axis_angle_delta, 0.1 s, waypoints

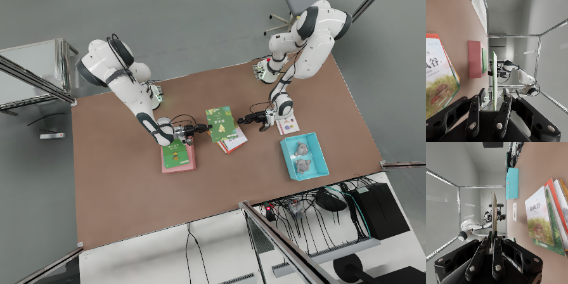R 402 -107 237, 4 100 0, 0 0 -100, 6. L 409 94 239, -4 -100 0, 0 0 100, 45. Camera 696 -162 1167, -20 5 -98, 24 97 0

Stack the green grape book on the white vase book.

right position: 0.0 -0.1 0.1; rotation: 0.20 -0.87 -0.44 0.1; gripper: 0.0
left position: -0.3 -3.5 0.0; rotation: 0.93 0.36 0.11 0.4; gripper: 3.6
